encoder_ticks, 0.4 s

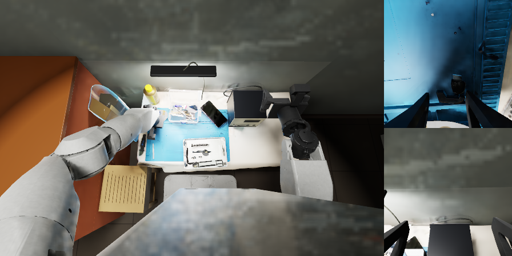R joints 31 -3 -2 126 -4 -27 1, 445 -234 482, 93 2 -37, 1 -100 -1, 89. L joints 32 24 -83 -36 -95 -35 10, 460 261 13, 0 0 -100, 10 99 0, 40. Torso joints -149. Base. Head 0 75. Camera 159 59 1072, 26 0 -97, 0 -100 0
2401,2016,2027,3481,2005,1744,2056,89,2408,2323,1101,1640,966,1648,2163,40,-149,0,0,2048,2048,2899

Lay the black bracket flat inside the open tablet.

2401,2016,2027,3481,2005,1744,2056,89,2408,2323,1098,1640,969,1648,2164,41,-149,0,0,2048,2048,2899
